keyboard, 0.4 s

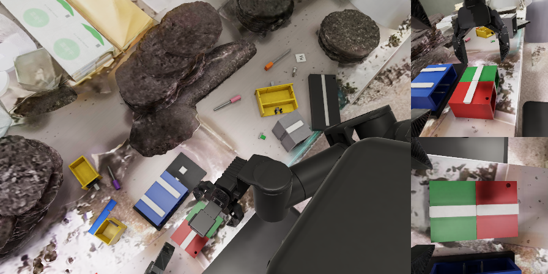R 19 902 76, -15 97 -20, -78 1 62, 102. L -97 800 -26, 35 56 75, -40 82 -42, 108. Camera 946, 0 95 31, 100 0 0

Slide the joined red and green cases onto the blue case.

R> a2 r6 w5 k3 q1 j2 L> d1 f3 w2 k3 q2 l1 x1
